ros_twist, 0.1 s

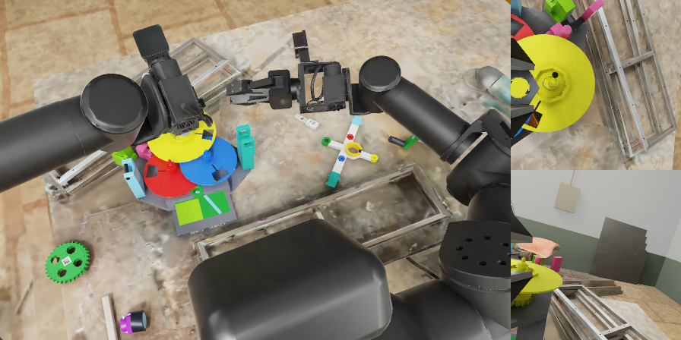R 552 -112 267, 37 92 -14, 22 -23 -95, 29. L 500 17 290, 47 -3 -88, 5 -100 6, 35. Camera 12 44 877, 48 -18 -86, -35 -94 0

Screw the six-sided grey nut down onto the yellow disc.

right_twist: {linear: {x: 0.062, y: 0.042, z: -0.062}, angular: {x: 0.33, y: 0.28, z: -0.14}}
right_gripper: {position: 0.029}
left_twist: {linear: {x: 0.113, y: 0.009, z: -0.055}, angular: {x: 0.16, y: -0.16, z: 0.47}}
left_gripper: {position: 0.000}
